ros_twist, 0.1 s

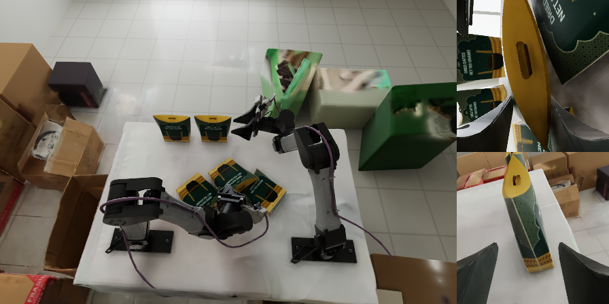R 440 5 98, 13 99 11, 97 -10 -23, 66. L 178 16 59, 87 -29 -40, -46 -14 -88, 36. Camera -197 -6 959, 51 3 -86, 5 -100 -1

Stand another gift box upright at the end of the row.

right_twist: {linear: {x: -0.085, y: -0.168, z: -0.006}, angular: {x: -0.05, y: 0.05, z: -0.39}}
right_gripper: {position: 0.066}
left_twist: {linear: {x: 0.001, y: -0.001, z: 0.008}, angular: {x: 0.00, y: 0.00, z: 0.00}}
left_gripper: {position: 0.031}
